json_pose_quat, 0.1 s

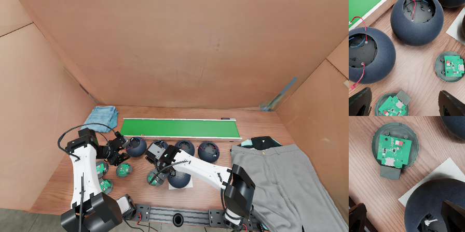R 167 93 135, 3 19 -98, 85 -53 -7, 75. L 230 287 216, 39 -44 -81, -72 -69 3, 65. Camera -46 13 850, 64 5 -76, 6 -100 -1
{"right": {"position": [0.167, 0.093, 0.135], "rotation": [0.076, -0.872, -0.480, -0.062], "gripper": 0.075}, "left": {"position": [0.230, 0.287, 0.216], "rotation": [0.135, 0.877, -0.369, 0.278], "gripper": 0.065}}

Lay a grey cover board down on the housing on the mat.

{"right": {"position": [0.176, 0.118, 0.125], "rotation": [0.037, -0.902, -0.428, -0.041], "gripper": 0.074}, "left": {"rotation": [0.134, 0.877, -0.369, 0.278]}}
